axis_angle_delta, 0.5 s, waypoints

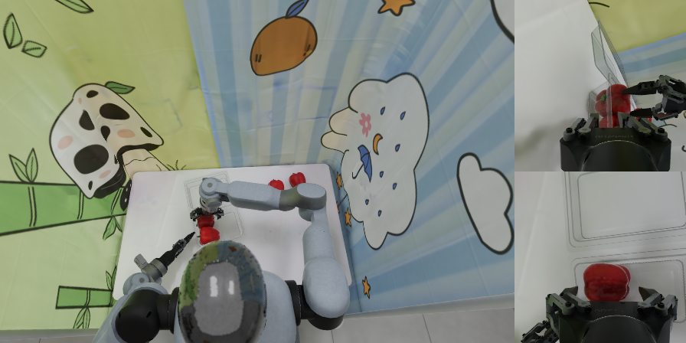R 385 154 70, -3 21 -98, 13 -97 -21, 96. L 322 217 61, 74 -58 -35, 10 -41 91, 31. Camera -44 -47 1294, 48 -3 -88, -5 -100 0

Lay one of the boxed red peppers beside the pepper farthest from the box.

right position: -0.1 0.5 -2.5; rotation: -0.72 -0.65 0.25 0.2
left position: 1.1 -0.8 -0.5; rotation: 0.28 -0.43 0.86 0.1; gripper: 3.0
